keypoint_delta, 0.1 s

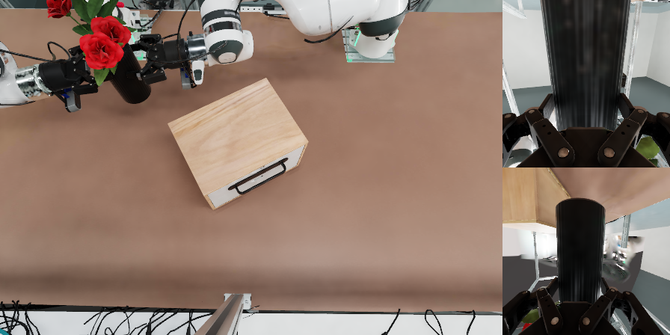R -391 677 541, 96 -3 26, -26 2 96, 89. L -354 685 549, -98 -1 -18, 18 -2 -98, 89. Camera 1022, -1 94 33, 100 1 0

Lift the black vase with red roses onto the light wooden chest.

R545457490501503509494501507 L523455492504496499500489489
